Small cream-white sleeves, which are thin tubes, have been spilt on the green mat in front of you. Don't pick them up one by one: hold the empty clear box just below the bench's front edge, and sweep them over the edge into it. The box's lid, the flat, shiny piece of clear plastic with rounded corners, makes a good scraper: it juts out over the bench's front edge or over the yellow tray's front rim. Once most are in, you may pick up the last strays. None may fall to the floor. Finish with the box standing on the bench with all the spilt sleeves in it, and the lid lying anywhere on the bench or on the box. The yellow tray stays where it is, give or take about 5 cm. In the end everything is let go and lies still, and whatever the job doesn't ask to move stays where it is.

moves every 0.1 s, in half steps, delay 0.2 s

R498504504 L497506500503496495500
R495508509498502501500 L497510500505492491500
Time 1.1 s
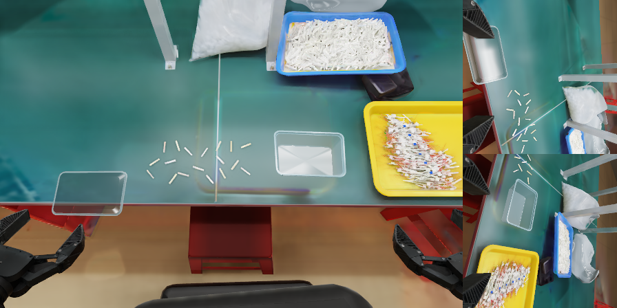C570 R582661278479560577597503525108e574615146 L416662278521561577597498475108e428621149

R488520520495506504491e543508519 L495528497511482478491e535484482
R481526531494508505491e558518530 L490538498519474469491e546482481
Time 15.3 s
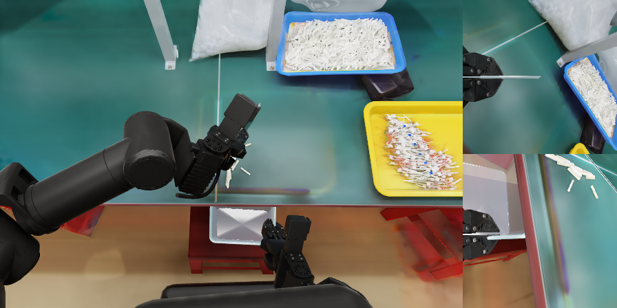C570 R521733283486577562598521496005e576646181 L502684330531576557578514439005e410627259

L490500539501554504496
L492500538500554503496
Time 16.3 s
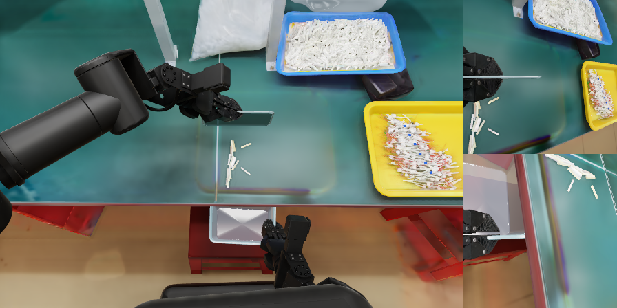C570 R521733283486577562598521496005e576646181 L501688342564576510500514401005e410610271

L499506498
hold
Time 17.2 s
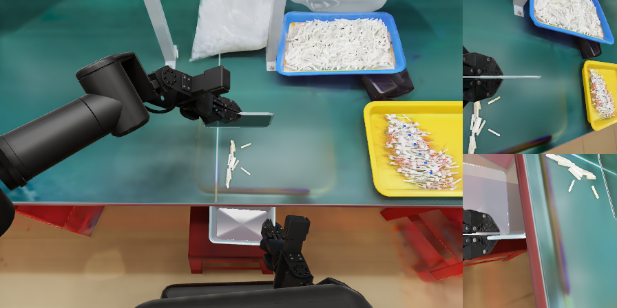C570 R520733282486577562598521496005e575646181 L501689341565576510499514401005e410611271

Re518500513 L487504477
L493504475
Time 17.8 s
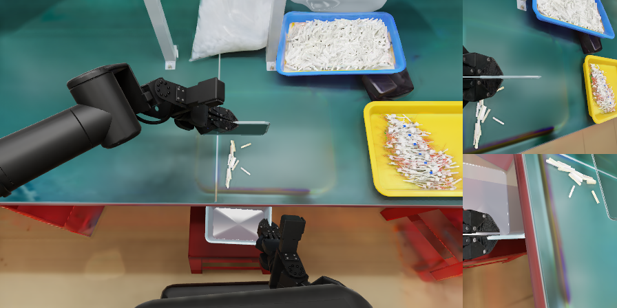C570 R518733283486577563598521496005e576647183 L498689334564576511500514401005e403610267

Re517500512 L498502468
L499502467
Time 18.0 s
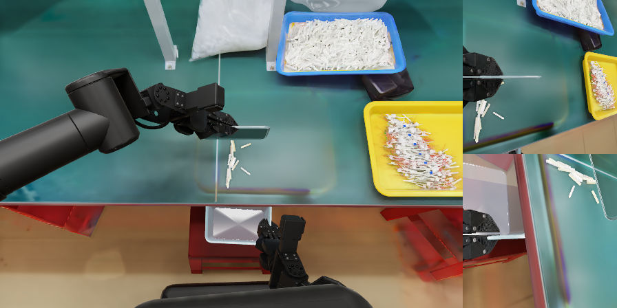C570 R518733283486577562598522495005e576647183 L498689332564576511500514401005e402610266

L499502467
L499502467
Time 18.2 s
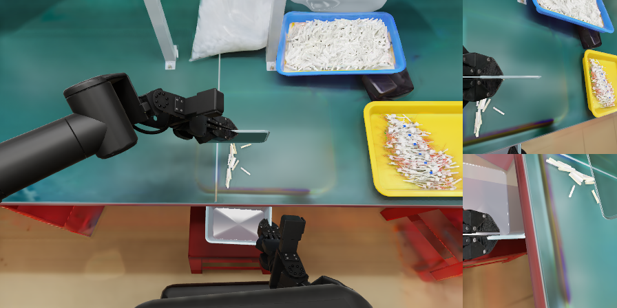C570 R518733283486577563598521496005e578647184 L498689329564576511500514401005e400610265

L499504467
L499504467e486512480
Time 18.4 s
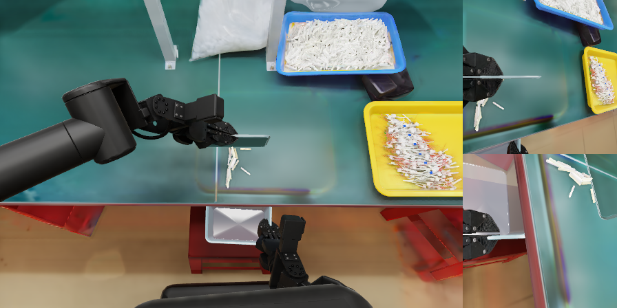C570 R518733283486577563598521496005e578647184 L498689326564576511500514401005e399610264

L499502467e486512480
Re512500508 L500504464
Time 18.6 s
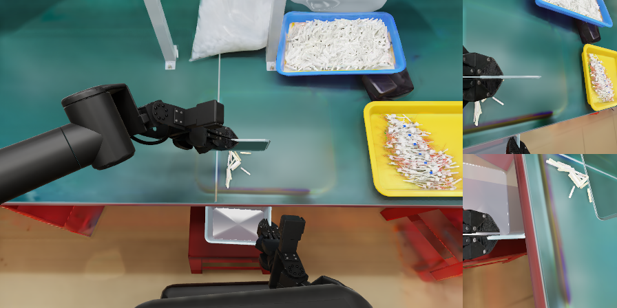C570 R518733283486577563598521496005e578647184 L498689323564576511500515401005e397611262

Re513500510 L500504464
L500504464
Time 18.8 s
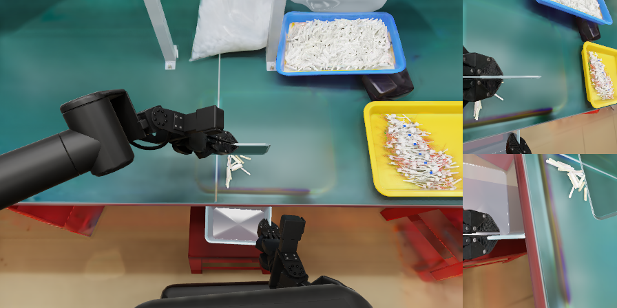C570 R518733282486577562598522495005e579647185 L498689320564576511500515401005e396611260

L498504466
L497504464
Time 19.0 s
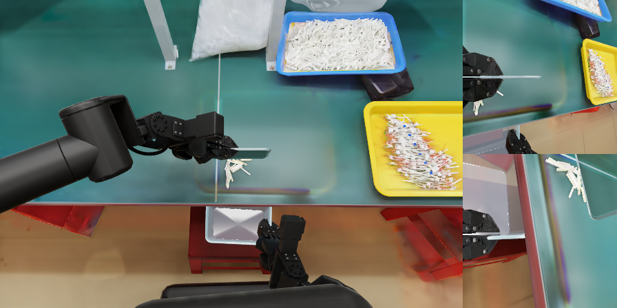C570 R518733283486577563598521496005e579647185 L498689318564576511500515401005e395611259

L497504464
L500504464
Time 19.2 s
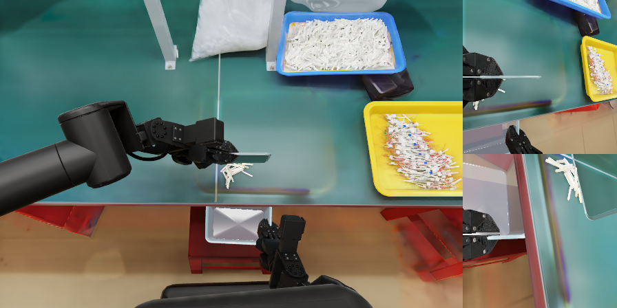C570 R518733283486577563598521496005e579647185 L498689315565576511500515401005e394611258

L500504464
L498504463
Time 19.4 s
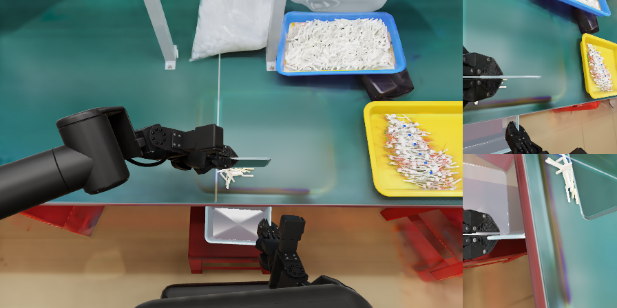C570 R518733283486577562598521496005e579647186 L498689312564576511500515401005e393611257

L498504463
L498504463
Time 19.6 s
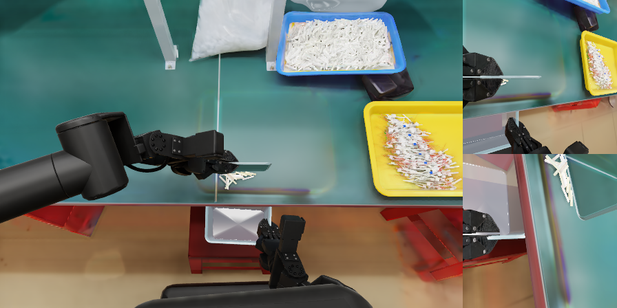C570 R518733283486577563598521496005e579647186 L498689309565576511500515401005e392611255

L498504468
L498504468
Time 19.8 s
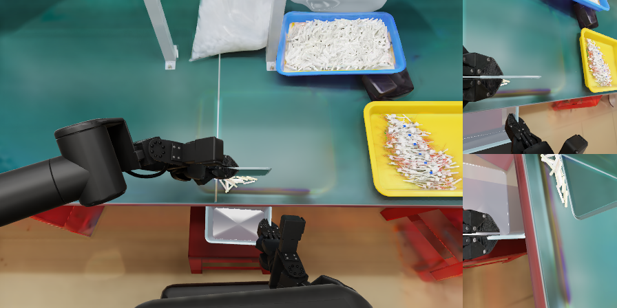C570 R518733283486577562598521496005e579647186 L498689306564576511500515401005e390611254

L498504466
Re509500505 L498504468e493510482
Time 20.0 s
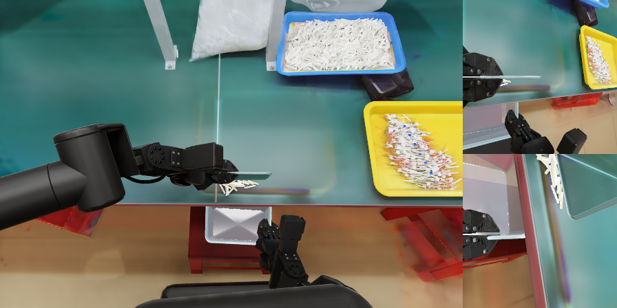C570 R518733283486577562598521496005e579647186 L498689303565576511500515401005e390611253

Re511500507 L498504468e493512482
L498504466
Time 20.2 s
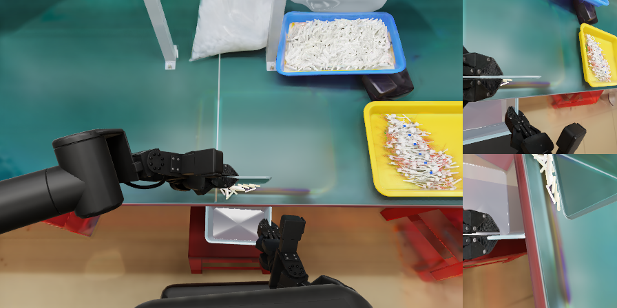C570 R518733283486577562598521496005e580647186 L498689301564576511500515401005e389611252

L501504469
L499504470
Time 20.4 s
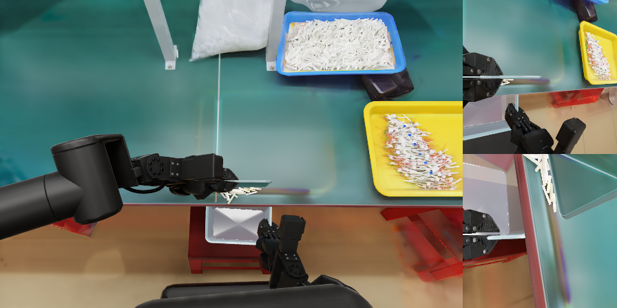C570 R518733283486577563598521496005e580647187 L498689298565576511500515401005e388612250

L498504466
L498504468
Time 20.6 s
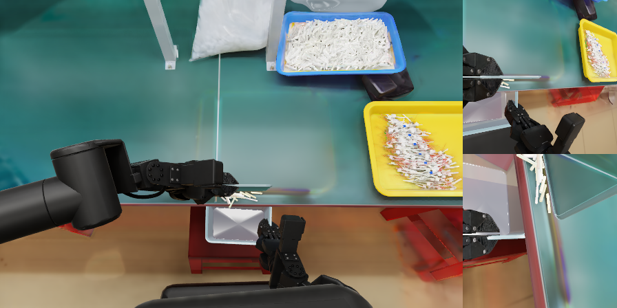C570 R518733283486577563598521496005e580647187 L498689296565576511500515401005e387612249

L498504468
L498504468
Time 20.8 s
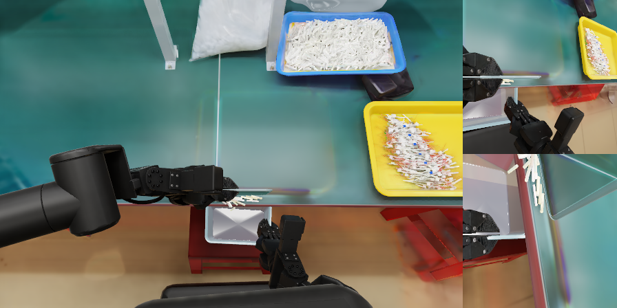C570 R518733283486577562598521496005e580647187 L498689293565576511500515401005e387612248

L499504470
L498504478
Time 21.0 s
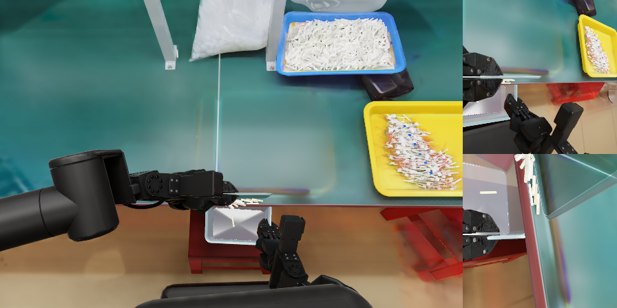C570 R518733283486577563598521496005e580647187 L498689291565576511500515401005e386612247

L496500480
L495496481
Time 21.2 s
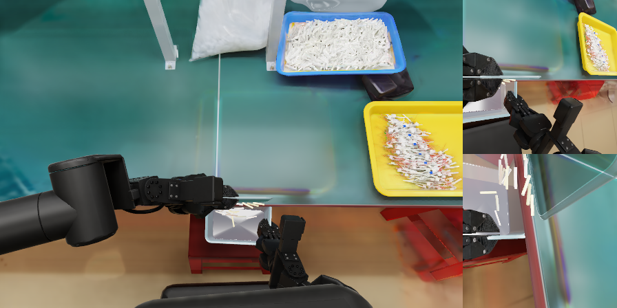C570 R518733283486577562598521496005e581647187 L498689289565576511500515401005e385612247

L496494483
L496492485
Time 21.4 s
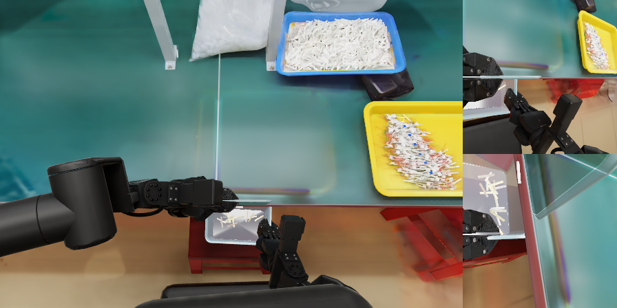C570 R518733283486577562598521496005e581647187 L498689287565576511500514401005e385612246

L496492488
L495492494
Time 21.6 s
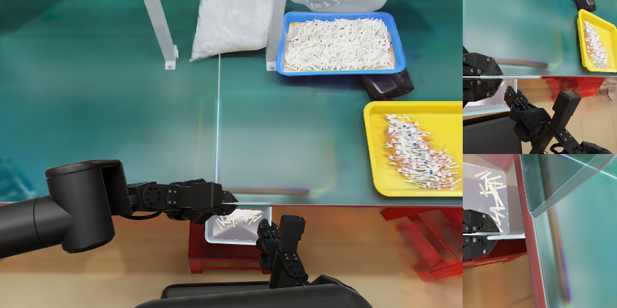C570 R518733283486577562598521496005e581647187 L498688286564576510499514401005e384611245

L496490498
L496488501
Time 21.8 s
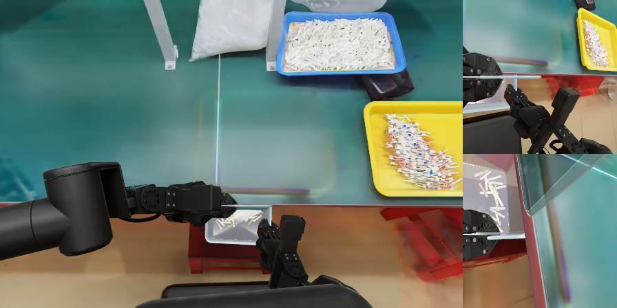C570 R518733283486577562598521496005e581647187 L497688284564576510499514401005e384611245

L494488502
L494488502
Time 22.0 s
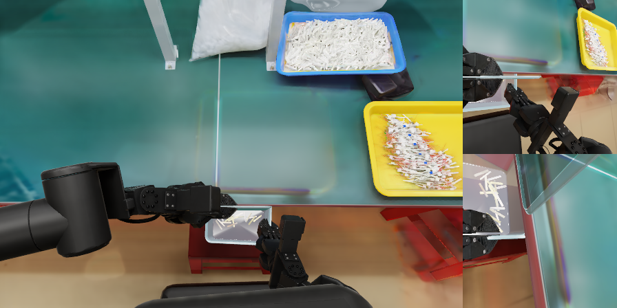C570 R518733283486577562598521496005e581647187 L497687284564576510499514401005e383610245

L494488502
L497488503
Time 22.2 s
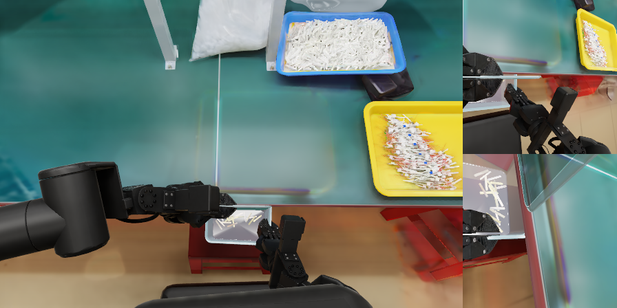C570 R518733283486577562598521496005e581647187 L497686284564576510499514401005e383610244

L497488503
L496488501
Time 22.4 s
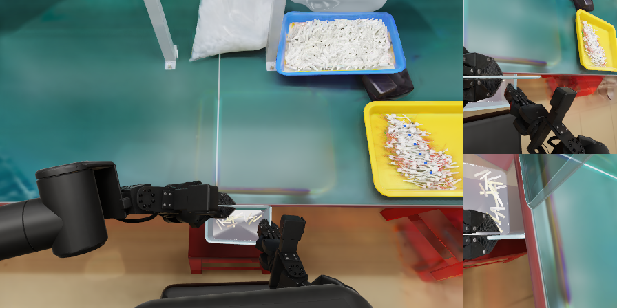C570 R518733283486577562598521496005e581647187 L496685284564576510499514401005e383609244

L494488502
L494490502
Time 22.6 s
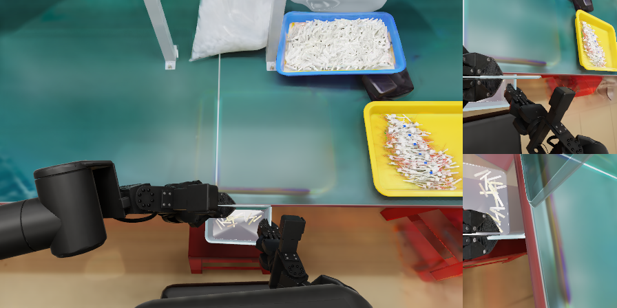C570 R518733283486577562598521496005e581647187 L496684284564576510499514401005e382609244

L497492503
L497494503
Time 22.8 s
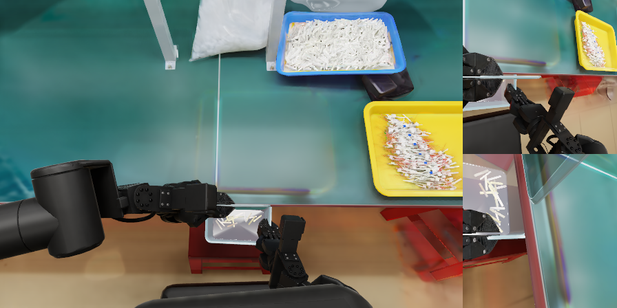C570 R518733283486577562598521496005e581647187 L496683284564576510499514401005e382608244

L498496501
Le501506494
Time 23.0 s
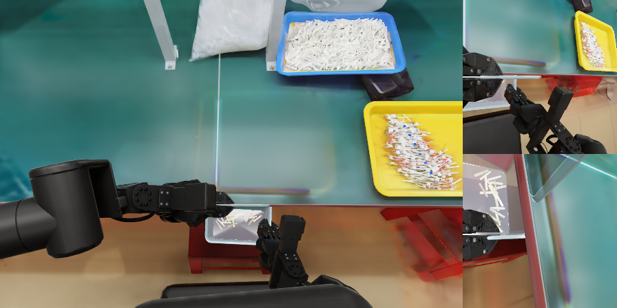C570 R518733283486577562598521496005e581647187 L496683284564576510499514401005e382608244

hold
hold
